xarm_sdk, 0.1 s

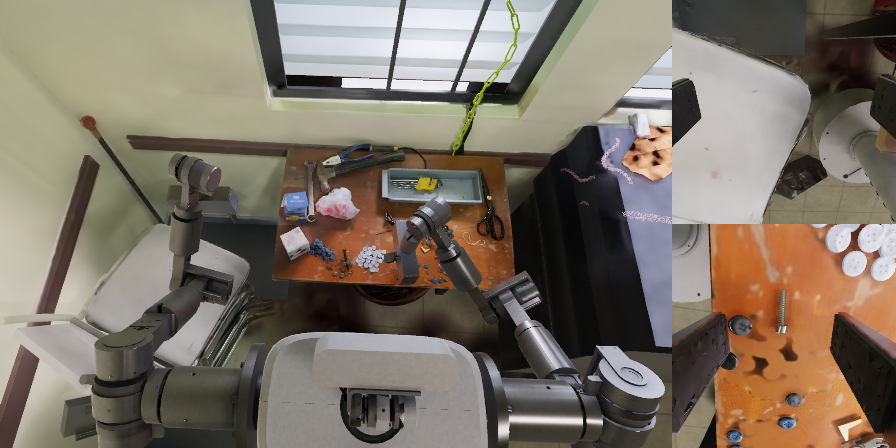R 386 -130 41, -1 0 -100, 99 11 -1, 55. L 482 424 149, 2 0 -100, 1 -100 0, 94. Camera 14 54 1251, 39 1 -92, 4 -100 0
right.set_servo_cartesian([385.6, -130.4, 41.0, -179.6, -0.1, 96.2])
right.set_gripper_position(494)
left.set_servo_cartesian([482.4, 424.3, 148.7, 179.9, -1.4, 0.5])
left.set_gripper_position(849)

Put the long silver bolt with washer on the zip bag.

right.set_servo_cartesian([385.9, -131.3, 38.0, -179.5, -0.1, 95.3])
right.set_gripper_position(446)
left.set_servo_cartesian([484.6, 425.2, 149.9, 179.9, -1.4, 0.6])
